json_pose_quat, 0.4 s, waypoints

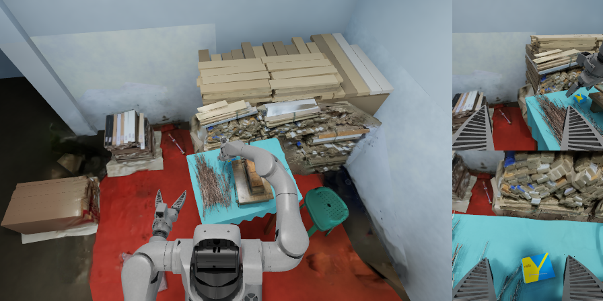R 689 -26 58, 46 1 -89, 28 -95 13, 116. L 348 248 254, 94 -2 -33, -3 -100 -1, 119. Camera -130 -29 1353, 55 1 -83, 1 -100 0
{"right": {"position": [0.689, -0.026, 0.058], "rotation": [0.030, 0.960, 0.151, 0.234], "gripper": 0.116}, "left": {"position": [0.348, 0.248, 0.254], "rotation": [0.004, 0.816, -0.014, 0.577], "gripper": 0.119}}

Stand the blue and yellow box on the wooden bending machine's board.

{"right": {"position": [0.683, -0.029, 0.064], "rotation": [0.028, 0.959, 0.189, 0.207], "gripper": 0.117}}
